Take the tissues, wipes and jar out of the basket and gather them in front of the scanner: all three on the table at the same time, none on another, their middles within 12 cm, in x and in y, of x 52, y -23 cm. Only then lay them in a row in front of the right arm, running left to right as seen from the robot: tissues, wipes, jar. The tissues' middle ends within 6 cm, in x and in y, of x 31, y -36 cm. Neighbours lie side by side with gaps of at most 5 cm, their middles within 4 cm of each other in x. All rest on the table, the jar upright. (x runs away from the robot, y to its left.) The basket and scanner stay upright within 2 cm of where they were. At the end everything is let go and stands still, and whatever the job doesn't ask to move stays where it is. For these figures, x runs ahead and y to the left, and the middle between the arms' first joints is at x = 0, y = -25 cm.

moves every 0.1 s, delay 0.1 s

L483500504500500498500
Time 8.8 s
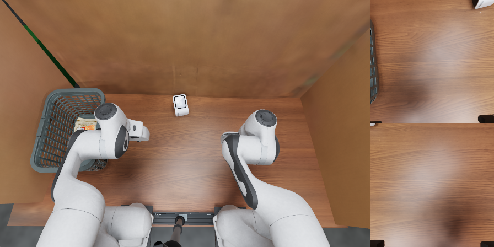C567 R567720318498600498600502498078e565631205 L441718320502600498600498500079e441630207

L467499508500499497500
L445499513501499495500
L440498515501499495500
L437498516501499494500
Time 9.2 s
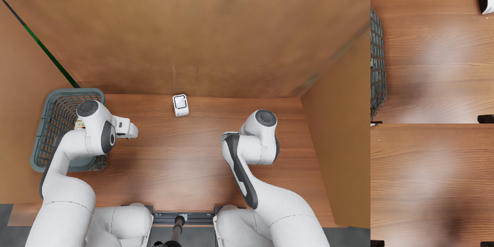C567 R567720318498600498600502498078e565631205 L422717325508600500600492502078e439628214

L436498516500500494500
L437499516500500493500
L437499516500499493500
L438499516500499493500
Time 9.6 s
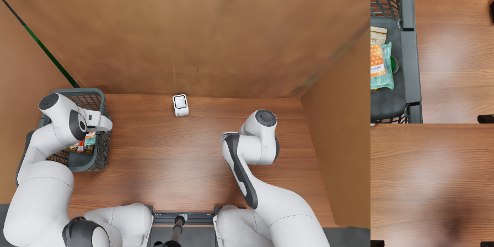C567 R567720318498600498600502498078e565631205 L396717331517599500599483503078e435626229

L438499517500499494500
L444515516500499494500
L449530514500500495500
L470551508500500496500
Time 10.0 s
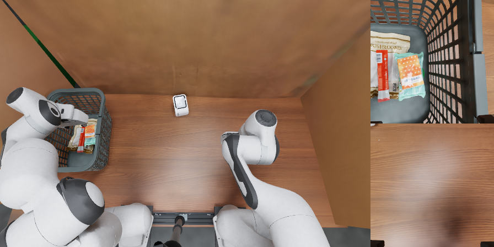C567 R567720318498600498600502498078e565631205 L373723338524597500597476505078e430626248

L484557506
L498549502
L499537502
L499515501
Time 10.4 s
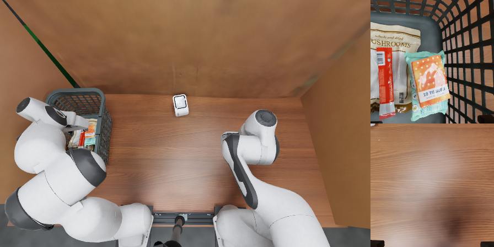C567 R567720318498600498600502498078e565631205 L370743339526597500597474505078e427630263

L499504501
L499498500
hold
hold
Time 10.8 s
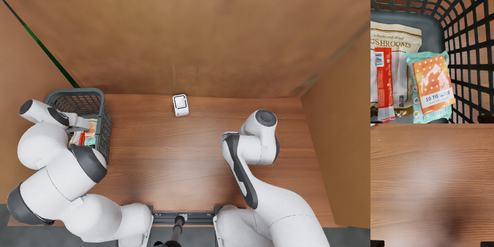C567 R567720318498600498600502498078e565631205 L369744339526597501597474505078e426631266

hold
L502511507501494500500
L505522513501488500500
L507533515500488500500
L507534512500491500500
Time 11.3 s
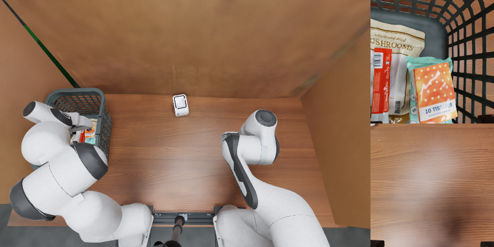C567 R567720318498600498600502498078e565631205 L371751343526597504595474516078e426632270

L504524507500495500500
L502518503
L502512501
L501509501
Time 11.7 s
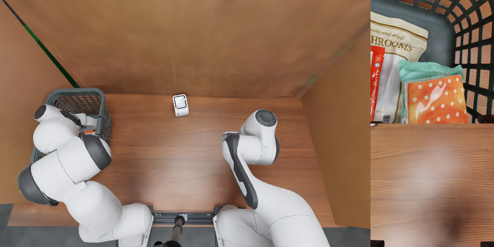C567 R567720318498600498600502498078e565631205 L373759344526596505594474521078e426636276

L501507500
L500505501
L495503499499500506460
L490502498498500511460
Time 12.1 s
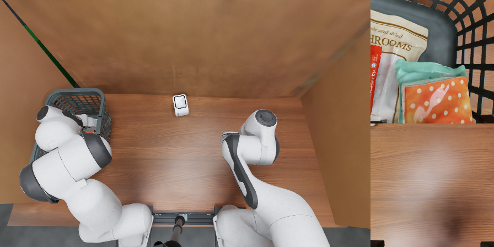C567 R567720318498600498600502498078e565631205 L372761344524597505595476520064e426636277

L494501498498500508460
L500500498499500502460
L499499498500499500460
L499499499500500500460
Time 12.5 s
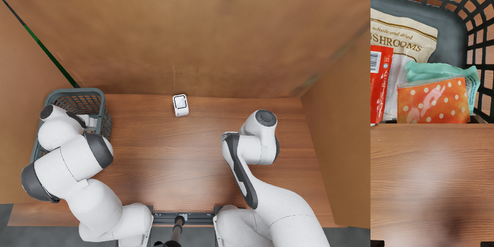C567 R567720318498600498600502498078e565631205 L371762344517599504596483521049e427636277

hold
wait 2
L499482500
L499465500
L499443499
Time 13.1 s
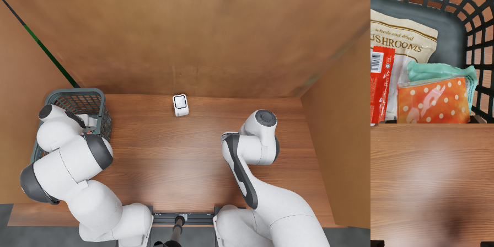C567 R567720318498600498600502498078e565631205 L371755344517598504596483520049e427634272

L499436498
L504434499
L510435500
L531448501499501500490
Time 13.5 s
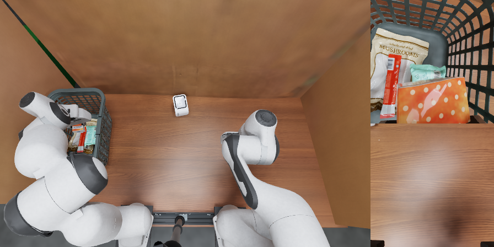C567 R567720318498600498600502498078e565631205 L372728344517598504596482520049e429627255

L547460502499502500490
L563480504499503501490
L564491504500503501490
L566500503500503501490
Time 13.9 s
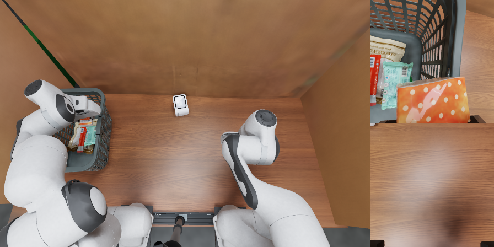C567 R567720318498600498600502498078e565631205 L395716345518598502597482516049e432625241

L566500503500502501490
L565504503500502501490
L564508504500503500490
L563518504500503500490
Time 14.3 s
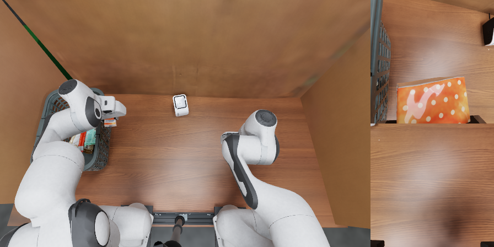C567 R567720318498600498600502498078e565631205 L423718345517599501598483512049e435625235

L562523504501502500490
L559530505501502500490
L556535505500502500490
L554540506500502500490
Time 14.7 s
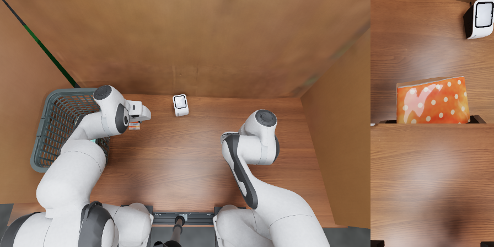C567 R567720318498600498600502498078e565631205 L448729346517599501598483508049e438625240

L552542505501502500490
L549545504501502500490
L547547504
L546549506500502500490
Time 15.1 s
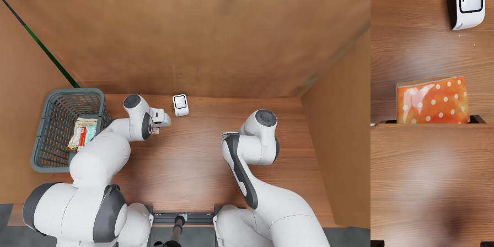C567 R567720318498600498600502498078e565631205 L469748346517599501599483504049e445627254

L545550506
L542552506500502499490
L539554505
L532557504500501500490
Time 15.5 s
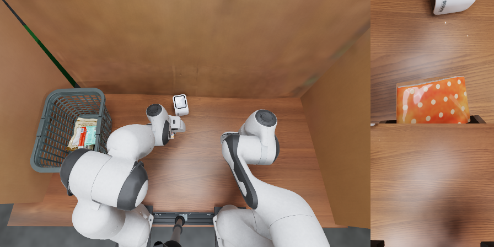C567 R567720318498600498600502498078e565631205 L486769346517599500599483502049e455634273

L526557505
L514546504
L506535503501501499490
L500521502
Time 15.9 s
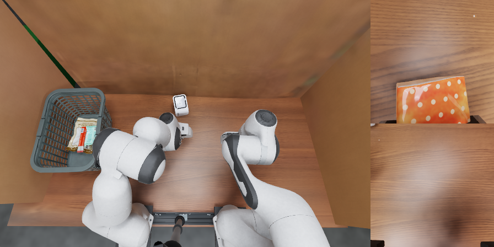C567 R567720318498600498600502498078e565631205 L493789347516599500599484500049e463645288

L501515502
L502510502
L502507501
L500504500500500499518
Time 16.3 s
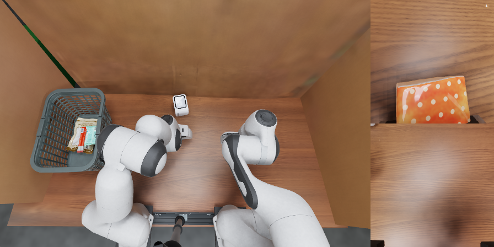C567 R567720318498600498600502498078e565631205 L493793347516599500599484500049e463649292

L501502501500500499518
L501501501500500500517
hold
hold
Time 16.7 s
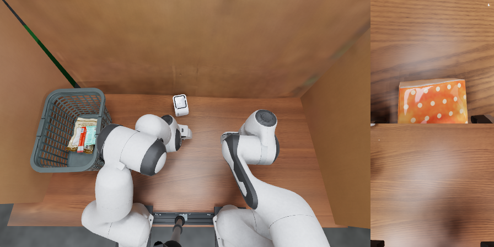C567 R567720318498600498600502498078e565631205 L493793347517599500599483500066e462649293

hold
hold
hold
hold
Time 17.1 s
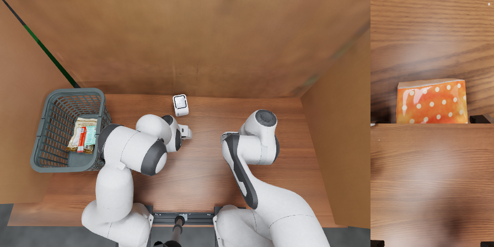C567 R567720318498600498600502498078e565631205 L493794347517599500599483500065e462647290

hold
L500482500
L499463500
L489441497500500499513
L478435494500499499513
L464438492500499500509
